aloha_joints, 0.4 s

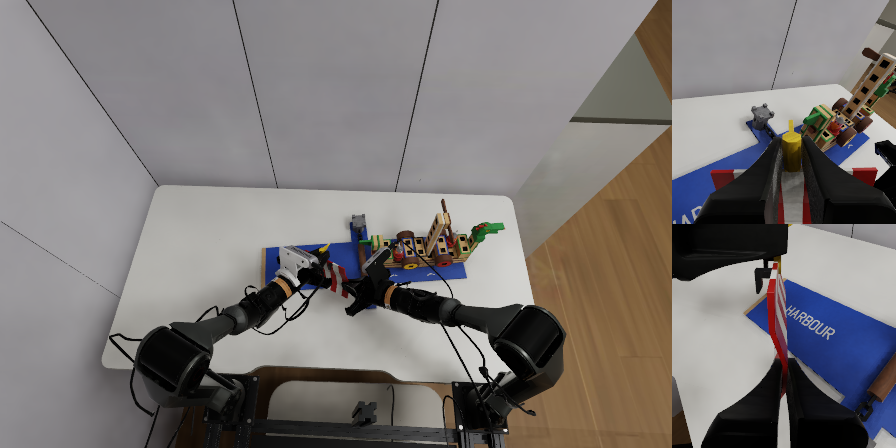R joints 45 97 -38 -32 -24 37, 262 23 144, 40 73 -55, 75 -61 -27, 3. L joints -26 88 -24 17 -42 -29, 320 87 203, 74 -61 -29, -52 -79 33, 15. Camera -82 42 1089, 48 1 -88, 2 -100 0
[-0.458, 1.541, -0.420, 0.289, -0.727, -0.505, 0.15, 0.784, 1.694, -0.658, -0.564, -0.420, 0.649, 0.03]

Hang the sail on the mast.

[-0.458, 1.541, -0.420, 0.284, -0.727, -0.505, 0.27, 0.782, 1.696, -0.658, -0.565, -0.425, 0.647, 0.00]
